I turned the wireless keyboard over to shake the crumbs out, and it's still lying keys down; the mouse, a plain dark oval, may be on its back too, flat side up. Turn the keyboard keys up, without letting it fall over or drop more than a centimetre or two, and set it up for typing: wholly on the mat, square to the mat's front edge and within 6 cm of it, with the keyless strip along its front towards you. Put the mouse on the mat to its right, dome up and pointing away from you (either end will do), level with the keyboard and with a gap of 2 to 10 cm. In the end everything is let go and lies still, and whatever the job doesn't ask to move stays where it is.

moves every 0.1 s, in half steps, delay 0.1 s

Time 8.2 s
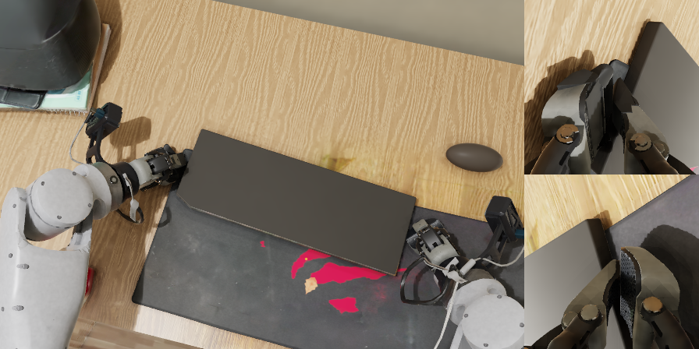C573 R560720293482567572555568451000e542676174 L464719320556567548570430516000e426672211

R480498503e507500494 L519498492
R480498501 L519498492
R480498501 L519498492
R480498501 L519498492
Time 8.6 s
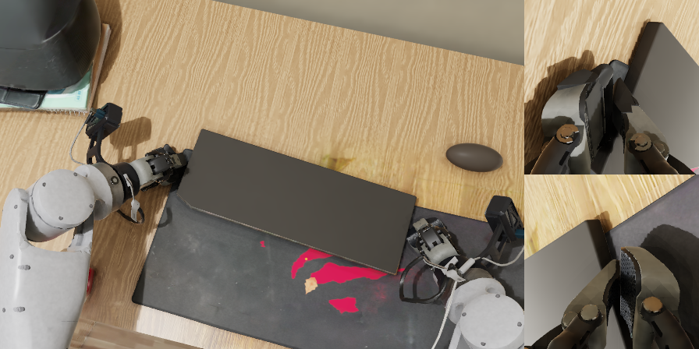C573 R560720294483567572555567450000e543677174 L464719320555567549570430517000e426672210

R480498501 L519498492
R480498501 L519498492
R480498501 L519498492
R480498501 L519498492
R478498501 L521498491
R476498502 L522498491
R476498502 L522498491
R476498502 L522498491
R476498502501494504500 L522498491
R476498502501494504500 L522498491
R476498502 L522498491
R476498502 L522498491
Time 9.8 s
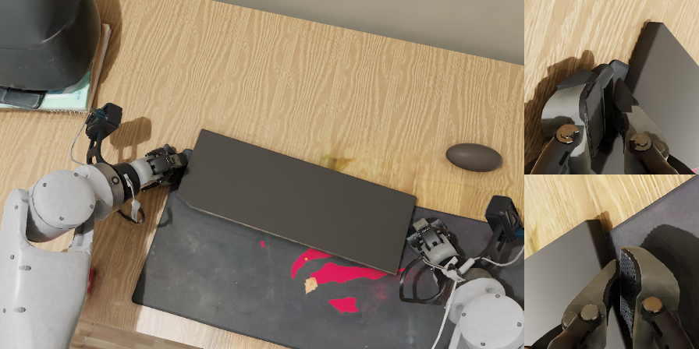C573 R560720294483567572555567451000e544677174 L464719320555568549570431517000e426672210

R476498502 L522498491
R476498502 L522498491
R475488500 L522490491
R473478498 L524480490
R475476508503492503500 L520476481
R475478518503488503500 L516478470499502496500
R475482526501482504500 L514484456
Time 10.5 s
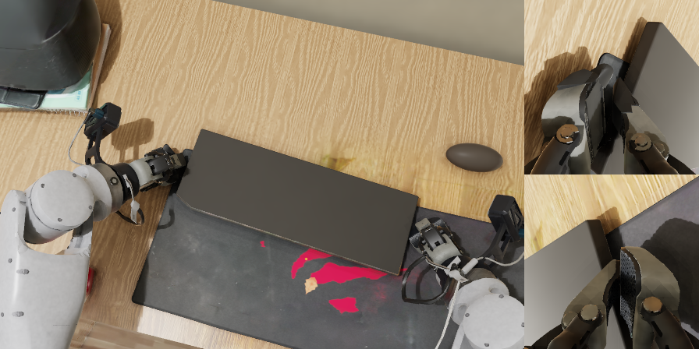C573 R560718294483567572556567451000e545677174 L464717319555568549570431517000e426672208

R475484534501478504500 L513486448499502494500
R475488541503476503500 L514490437498502492500
R473492543503474503500 L515492431498502492500
R467494545501472504500 L518492426499502494500
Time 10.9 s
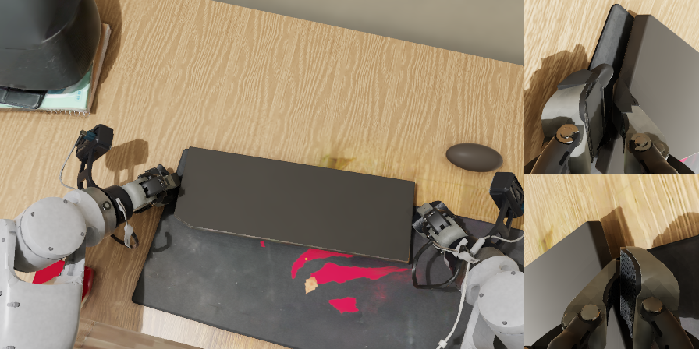C573 R561717300475567570561567458000e551677182 L462716309554568549570431519000e426672198

R464494547501472504500 L518490426499502494500
R460494548501470504500 L519488424498502492500
R455496547499470504500 L521488423498502492500
R453496544499470504500 L526488426498502492500
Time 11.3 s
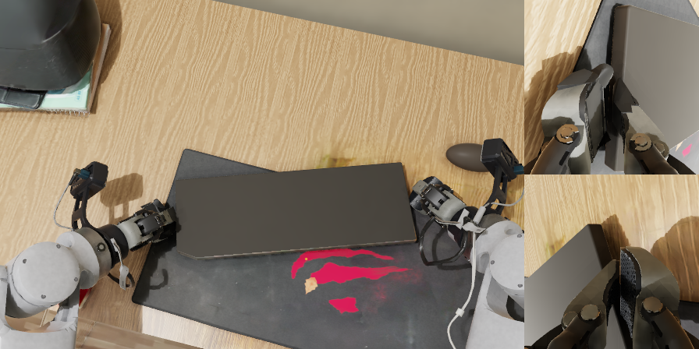C573 R559717310463567564567567469000e558676193 L462716294554569549569431521000e427668184

R450496542499470504500 L527486428500500492500
R449498536499472504500 L532486433501500494500
R450496532499476504500 L533486439499502494500
R461498517499482504500 L529486465501504494500
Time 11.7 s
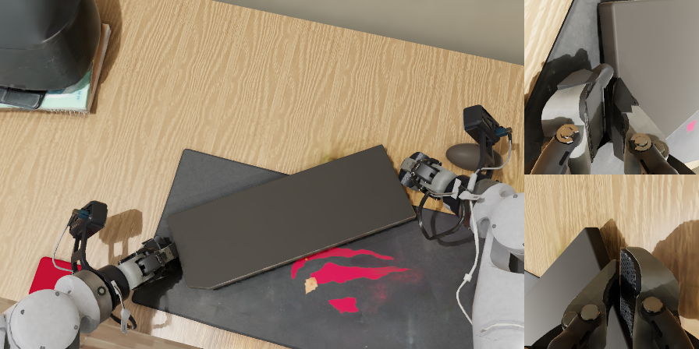C573 R554717318453567558571567480000e563672205 L463716280554569549568430524000e429663171

R461500511499484502500 L527488473503502493500
R459506509499484502500 L527488473503502493500
R461504509499484502500 L525488474
R463504507497486503500 L523488482
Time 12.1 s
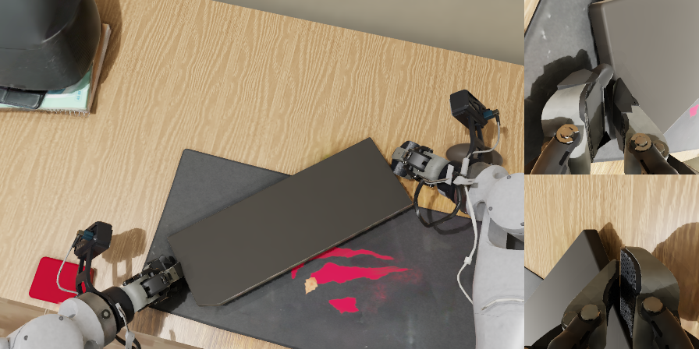C573 R551717322448567554573567486000e564669211 L465717273555569548567430524000e431659165

R464504506499488502500 L522490487
R466504504499490504500 L520492489503500495500
R469504499499492504500 L517490494
R472506496499494502500e504498501 L516492498e485496497
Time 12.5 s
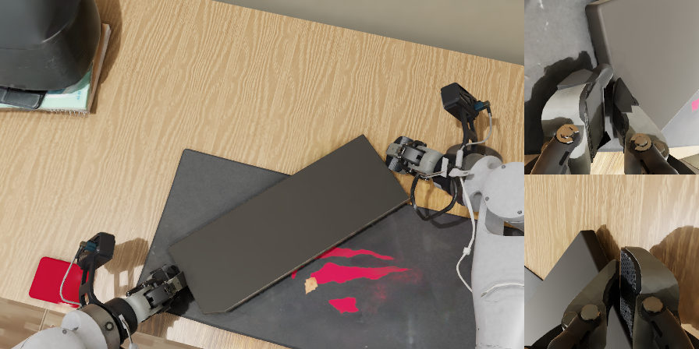C573 R549718324446567551573567489000e565667215 L467717270555568548566429524000e431657162

R474510494e506500499 L515494503e482500502
R479514490499494502500 L519496502
R479514490499494502500 L517496502
R479512490497496503500 L516500500
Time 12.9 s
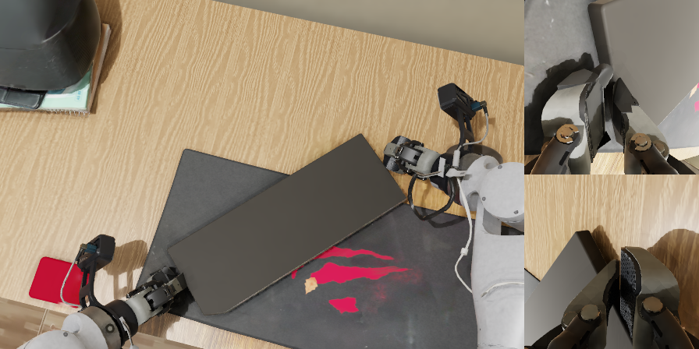C573 R548719324446566551573568490000e566667215 L466718270554568549567429524000e429656162

R477508491 L516498500
R477506491 L516498500
R500500500500500500500 L500500500500500500500
hold
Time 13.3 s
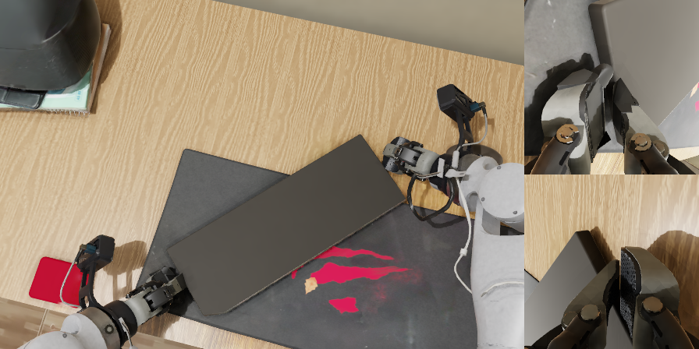C573 R548720324445566551573568490000e566667215 L466718270555568549567429524000e429656162

L500498500
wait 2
R502498501 L495496497
R505496505 L490494494
R498480484499504502500 L503476514500510498500
R489466461497510505500 L518460535500518498500
R480472447497512505500 L532460556503524497500
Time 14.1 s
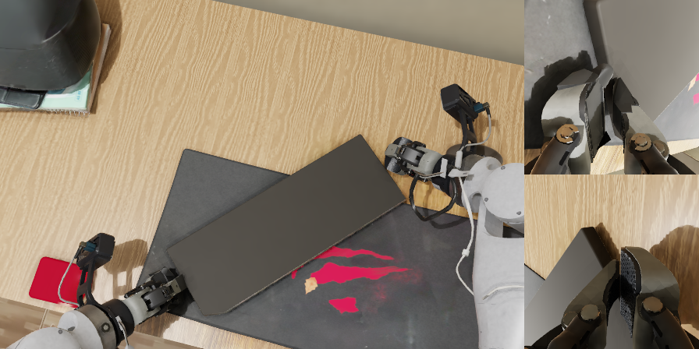C573 R548717322446567552572568487000e566668213 L467716271557568546567429522000e427658165

R472480443497512505500 L541474560501526498500
R472486449499510504500 L535486554501522498500
R472492449499510504500 L535488555501522498500
R471494445497510505500 L540492556500522498500
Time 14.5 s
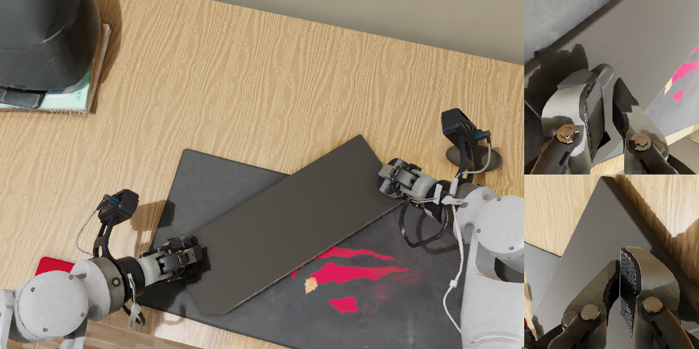C573 R544713312449566555568570479000e561674200 L474712281566567535568428510000e423666181

R468496444497510507500e480516433 L543490562501522498500
R468496444497510507500e480512433 L545494561500522498500
R468500440497510505500 L543496562500522498500e484510606
R468500442499510504500 L545494561501520498500e483502604
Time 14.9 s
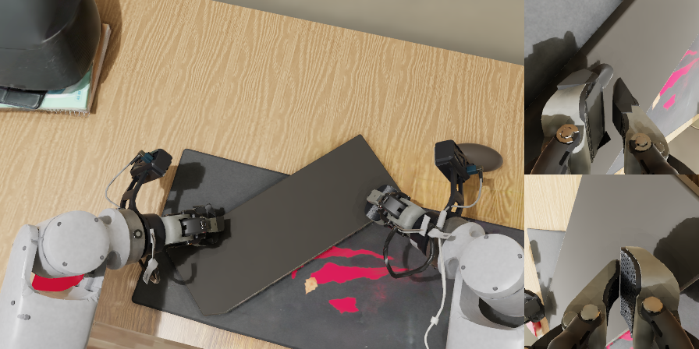C573 R538712301451565558563572472000e557677187 L483711292571566523568427499000e422671201

R464502441497510505500 L541500560500522500500
R464504441497512505500 L544500558500524498500
R465502445497510507500 L540500556500522498500
R478502466497506505500 L524498533500512498500e491484566
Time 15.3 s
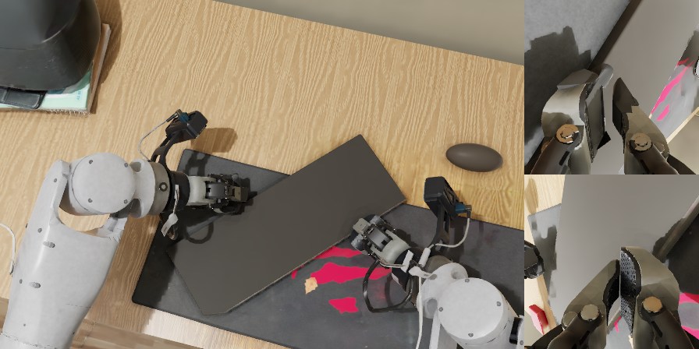C573 R532712290454565561559574466000e550677174 L492711304575565511566426489000e421670221

R482502473499506504500 L518500525498512499500e484480557
R479502470499508504500 L515510521499516502500
R476506467497508505500 L518502527500514500500
R482502473499508504500 L517500521498512499500
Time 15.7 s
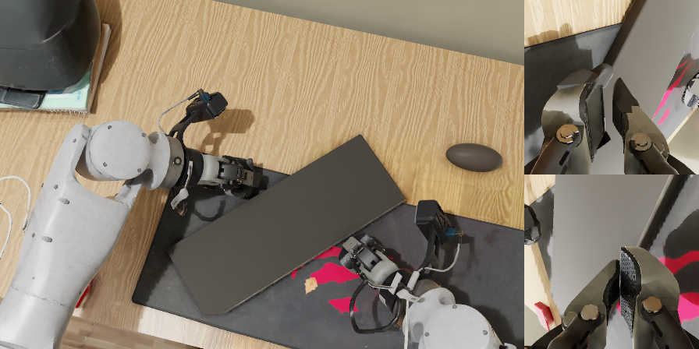C573 R529713284455564562555575462000e545676166 L497712309576565503564425482000e421667233

R485502479499506504500 L514500515498510499500e498480544
R488502484 L511500512500508500500e489480533
R490502490500504502500 L502506510500506502500
R490502492500504502500 L506504507500506500500
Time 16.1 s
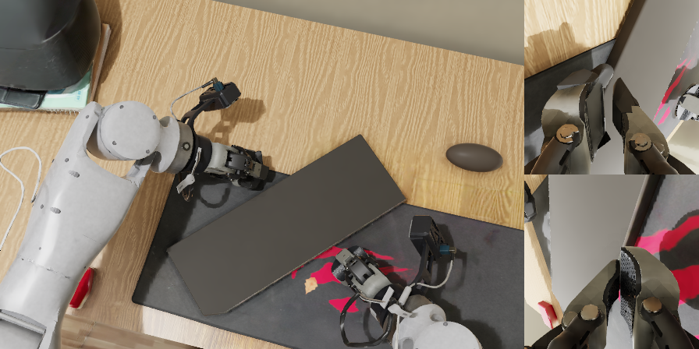C573 R526714280457564563552575459000e542674162 L499713312576564497562425479000e422664241

R490504490499504502500 L505504505500506500500
R492502492499504502500 L507502504500506498500e495486524
R490502492499504502500 L507504504498506499500e494482526
R492502494 L499504504
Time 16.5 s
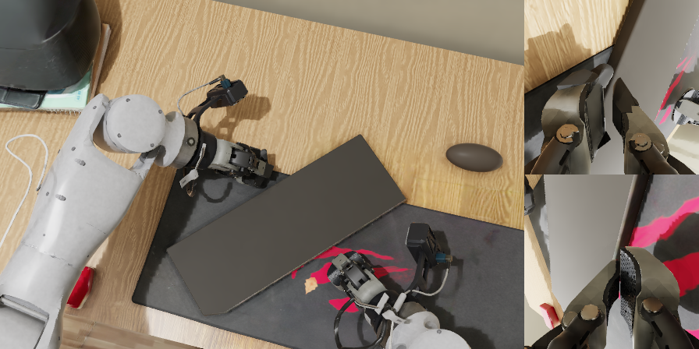C573 R525715278458564564550576457000e540673159 L501714312577564494561424476000e423662244

R495500497
hold
R498496500
R499496502
R499496502
R498498500
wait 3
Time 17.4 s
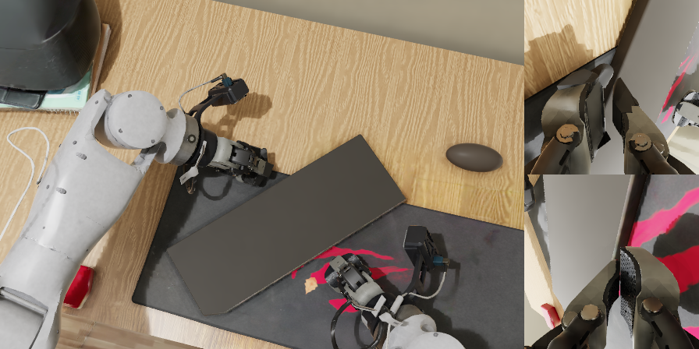C573 R524715278458564564549576457000e538673159 L501714313577564493561424476000e422661246

hold
R496510501500502502500 L501510498
R495518503 L503518495
R494520499 L503520493
R498516500 L503518493
R499514502 L503516495e493494506
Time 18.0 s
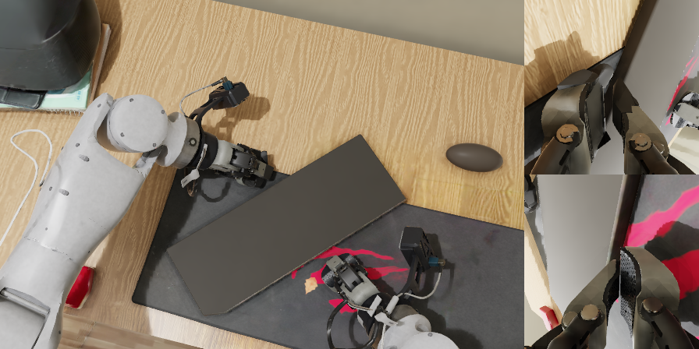C573 R523718278458563565548576457000e538673159 L501716312577564493561424476000e423661246

R500514502 L503514495e491494506
R501514504 L497514497
R502512501 L500510498
R502508501e512502499 L502508500
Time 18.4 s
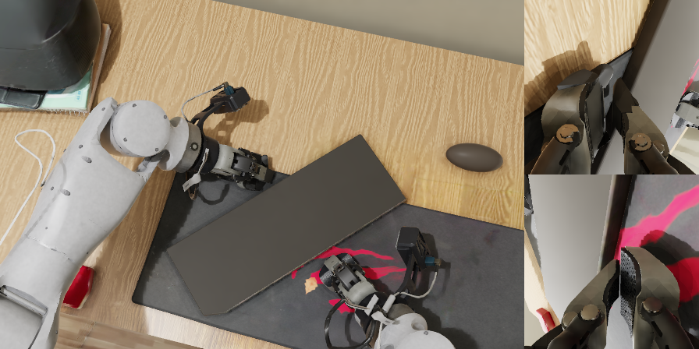C573 R522720278458563565548576457000e538673159 L501719312577564493561424476000e422660246

R502508500e514502497 L502506500
R501508498 L502506500
R501506498 L502504500
R501504498 Le495496505
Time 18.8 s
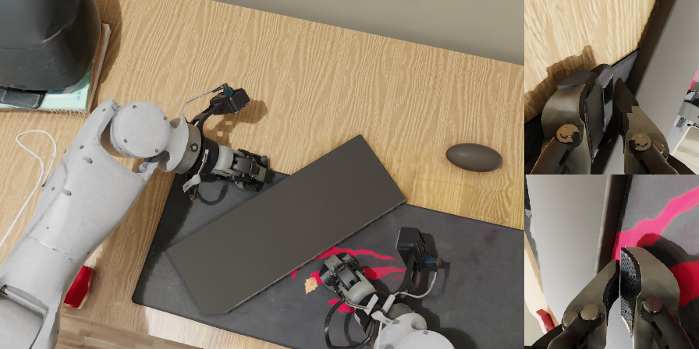C573 R523721279458563565548577457000e539673159 L501720312577564493561424476000e422660247

R501504498 Le495496505
R501504498
R501504498
R502504500
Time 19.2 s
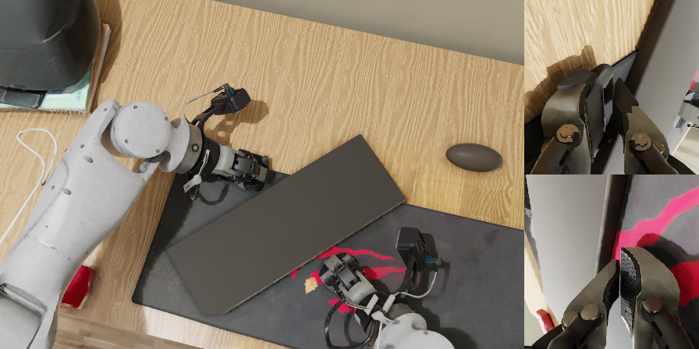C573 R523721279458563565548577457000e539673159 L501720312577564493561424476000e421660247

R502504500
R502504500
R502504500
R500502500 L501500498
hold
R497498503 L504498493
R496494507 L506498488
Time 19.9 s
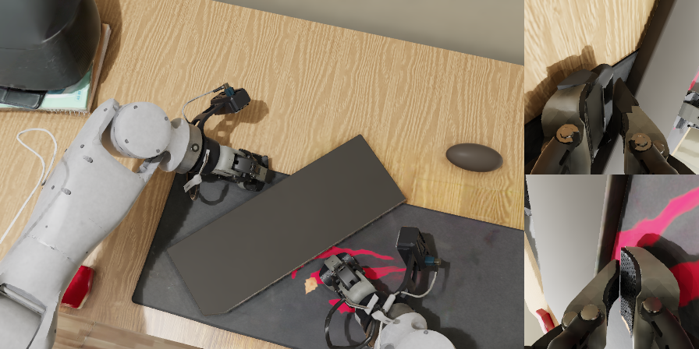C573 R523721279458563565548576457000e539673159 L501720311577564493561424476000e421660247

R494492510 L509498486
R492490508 L509500486
R493492506 L507500488
R494490508 L509500488
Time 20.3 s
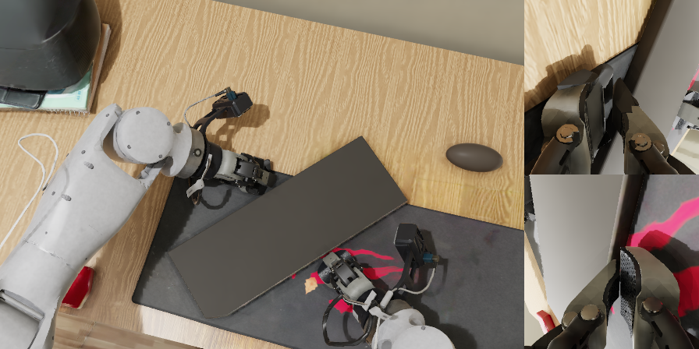C573 R522720280458564565548576456000e539673160 L502720310576564494561425476000e420660245

R492488510 L510500483e494498499
R492488510 L512500483e494498499
R491486512 L513502478
R489484513 L515502476498506499500
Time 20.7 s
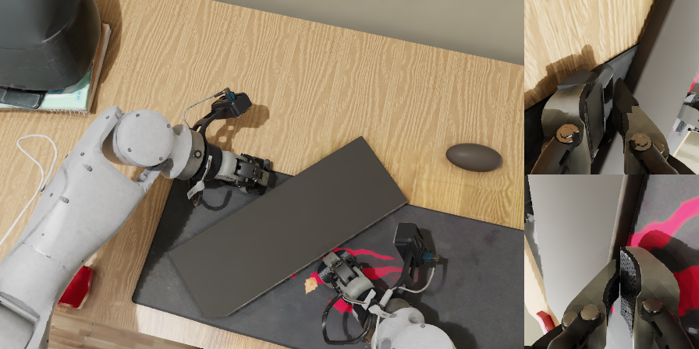C573 R522720280458565564548575455000e539673161 L502720310576565495562425476000e419660245

R489484513 L515502478498506499500
R489484513 L515502478498506499500
R489484513 L515502478498506499500
R489484513 L515502478498506499500
R489484513 L515502478498506499500
R489484513e505502503 L515502478498506499500
R489484513e505502503 L515502478498506499500
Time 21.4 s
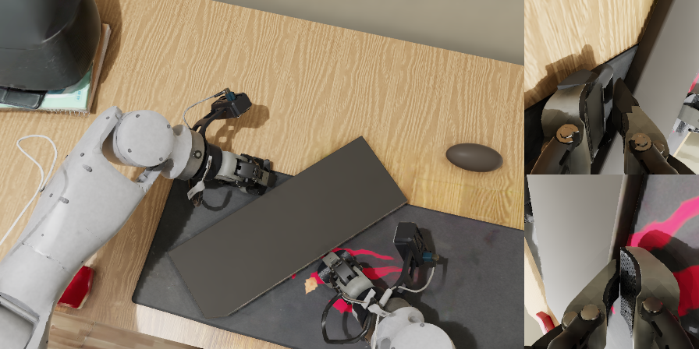C573 R522720280459565564548575454000e539674161 L502720310576565495562425476000e419660245

R489484513 L515502478498506499500
R490488510 L513502478498506499500
R492490508 L512500481498506499500
R492490508 L514500480498506499500
